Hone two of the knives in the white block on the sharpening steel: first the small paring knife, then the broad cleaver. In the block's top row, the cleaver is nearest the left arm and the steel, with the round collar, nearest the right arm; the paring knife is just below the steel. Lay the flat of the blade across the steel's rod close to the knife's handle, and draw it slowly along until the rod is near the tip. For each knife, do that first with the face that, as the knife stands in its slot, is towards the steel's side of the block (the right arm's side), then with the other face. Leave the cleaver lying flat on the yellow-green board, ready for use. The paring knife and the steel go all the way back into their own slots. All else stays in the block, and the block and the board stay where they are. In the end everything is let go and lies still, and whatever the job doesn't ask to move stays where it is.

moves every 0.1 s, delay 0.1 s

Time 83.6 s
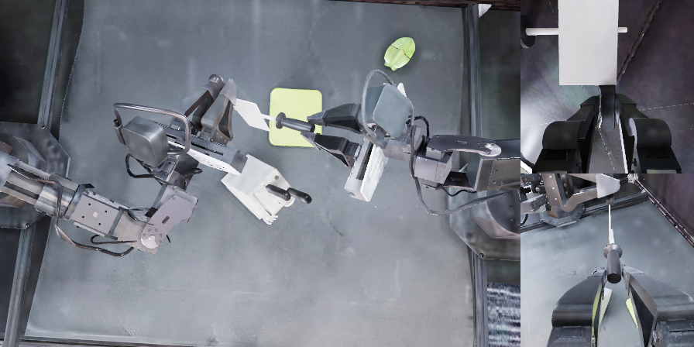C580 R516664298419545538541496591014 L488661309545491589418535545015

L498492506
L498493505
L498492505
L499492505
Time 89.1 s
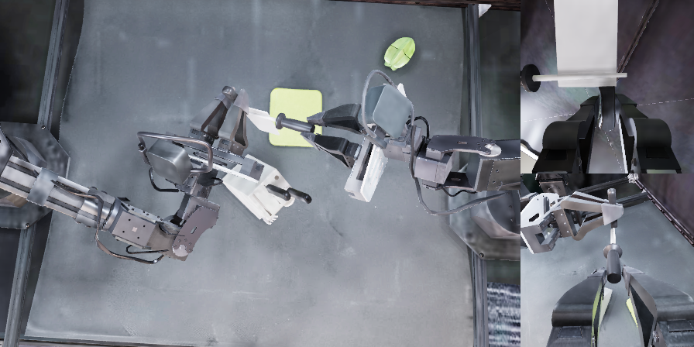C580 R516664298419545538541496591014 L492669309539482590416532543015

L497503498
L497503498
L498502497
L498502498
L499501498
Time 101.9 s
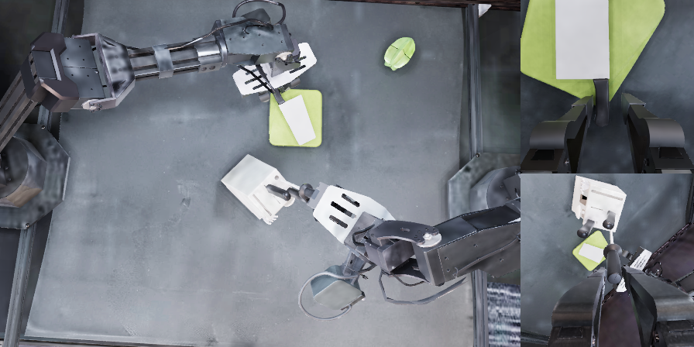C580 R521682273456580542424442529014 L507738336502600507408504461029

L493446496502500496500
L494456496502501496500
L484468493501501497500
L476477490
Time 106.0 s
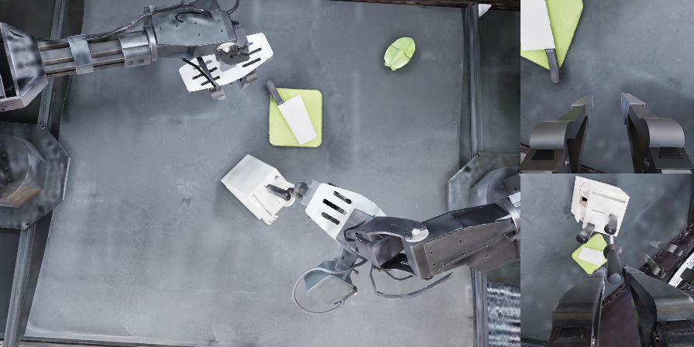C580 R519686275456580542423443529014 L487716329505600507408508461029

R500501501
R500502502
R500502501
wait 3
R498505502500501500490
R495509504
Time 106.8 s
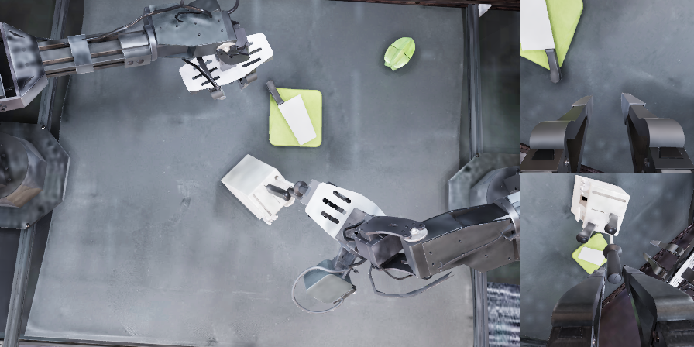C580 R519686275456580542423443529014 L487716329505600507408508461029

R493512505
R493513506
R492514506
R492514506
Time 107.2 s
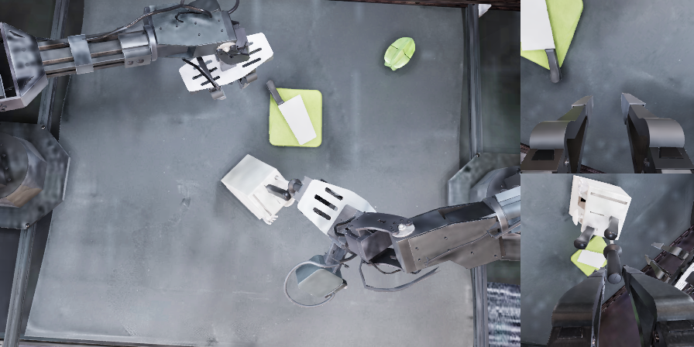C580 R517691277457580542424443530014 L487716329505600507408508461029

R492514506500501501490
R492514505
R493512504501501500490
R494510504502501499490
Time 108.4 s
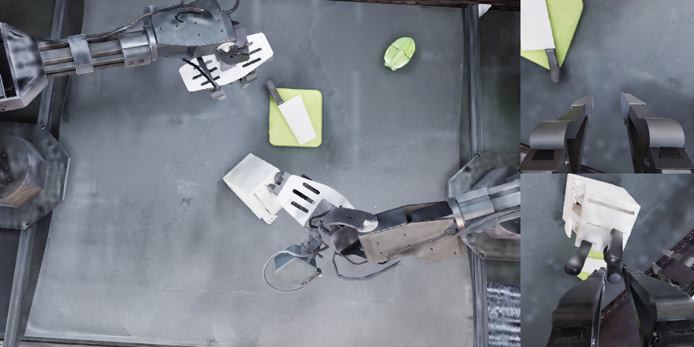C580 R512701282460579546423443530014 L487716329505600507408508461029

R498499500
R499498499
R499498499
R499498499499500500514
R499498499499500500513
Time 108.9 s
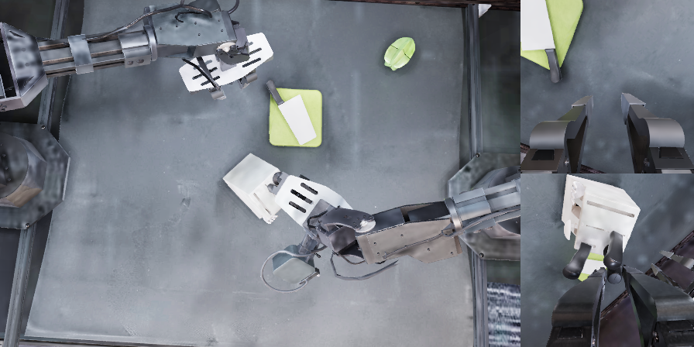C580 R511702282460579546423443530015 L487716329505600507408508461029

R499497499500500500511
R499497500
R498497499
R498498499
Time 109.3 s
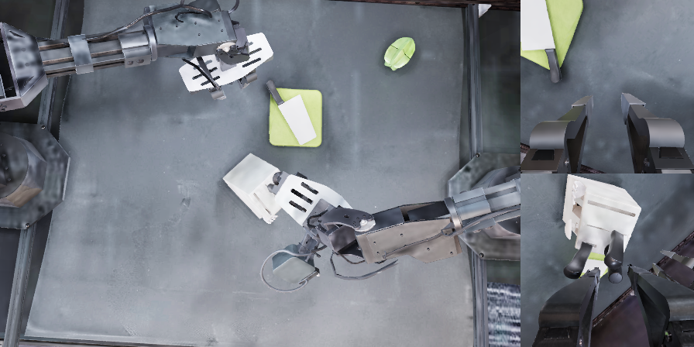C580 R511702282460579546423444531026 L487716329505600507408508461029

hold
hold
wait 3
R503494497
R506489495
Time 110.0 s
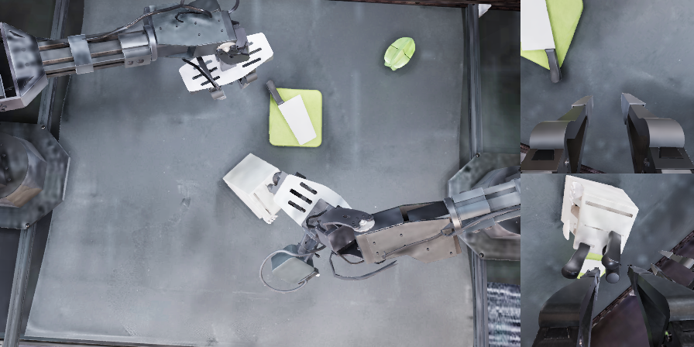C580 R511701282460579546423444531027 L488716329505600507408508461029

R509480490
R512473485
R514468483
R515466483
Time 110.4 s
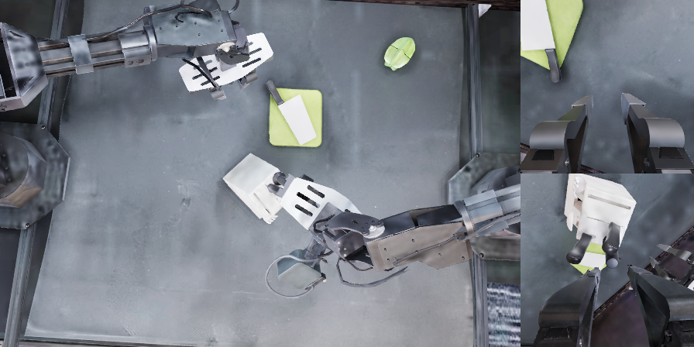C580 R514696279461579547423444531027 L488716329505600507408508461029

R512473486
R508482490
R505490495
R502494497
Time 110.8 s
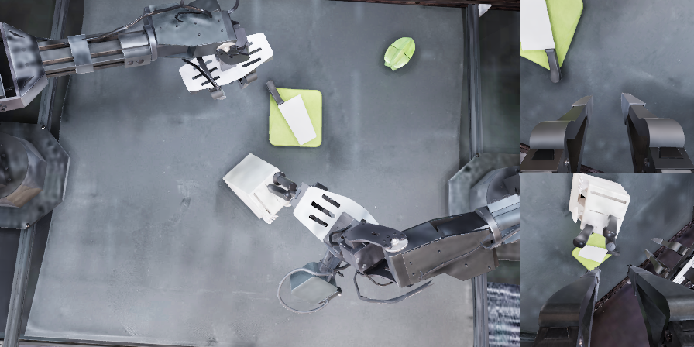C580 R517688276461579547423444530027 L488716329505600507408508461029

R502496497
R501497497
R501497496
R501497497
R501497497
R501498498
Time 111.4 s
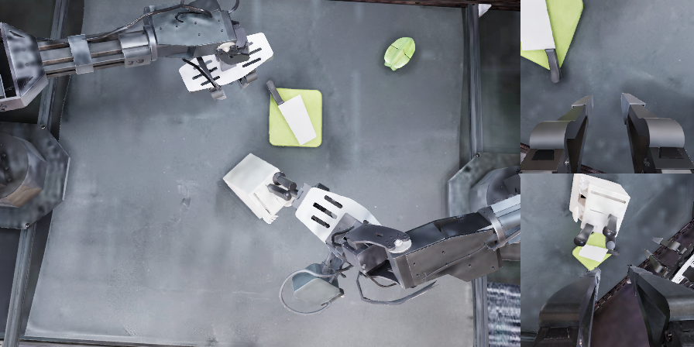C580 R517687275460579546423444530027 L488716329505600507408508461029

hold
hold
hold
hold
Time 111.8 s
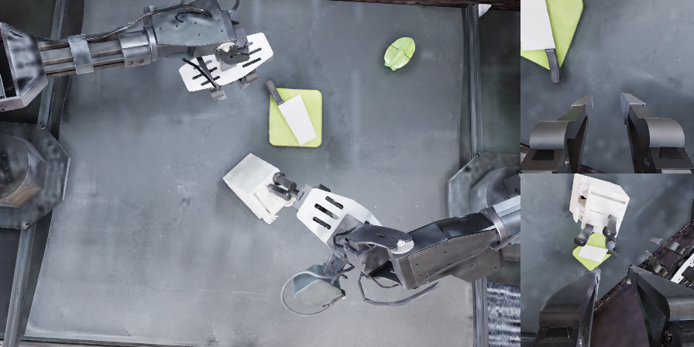C580 R518687275460579546423444530027 L488716329505600507408508461029

hold
hold
hold
hold
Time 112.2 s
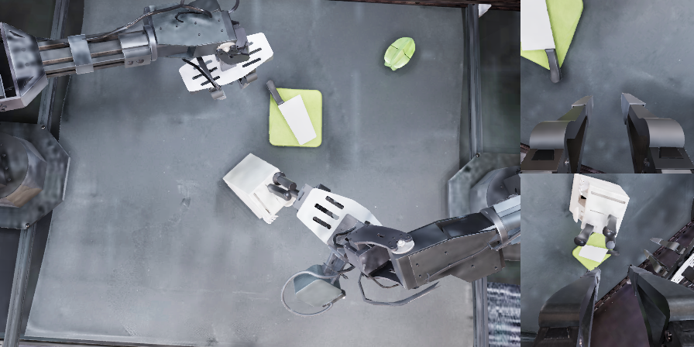C580 R518687275460579546423444530027 L488716329505600507408508461029

hold
hold
hold
hold
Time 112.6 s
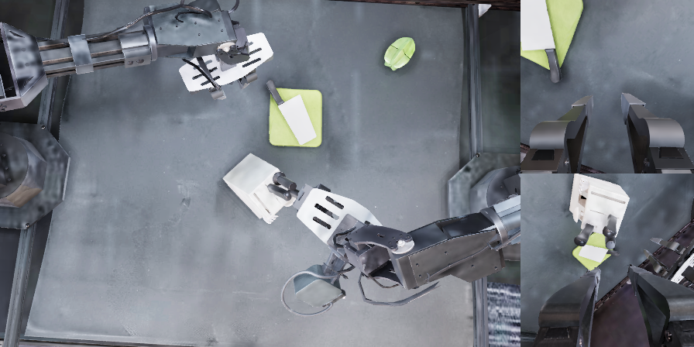C580 R518687275460579546423444530027 L488716329505600507408508461029

hold
hold
hold
hold
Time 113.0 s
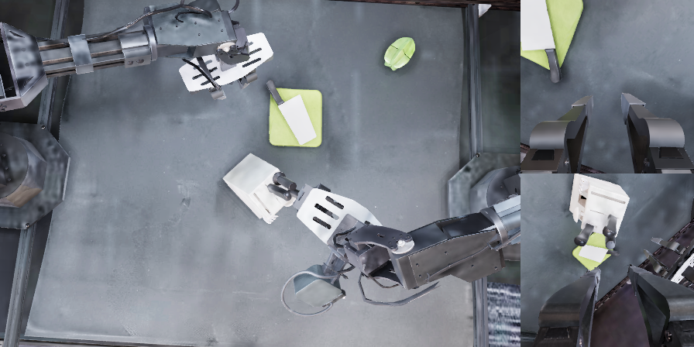C580 R518687275460579546423444530027 L488716329505600507408508461029

done
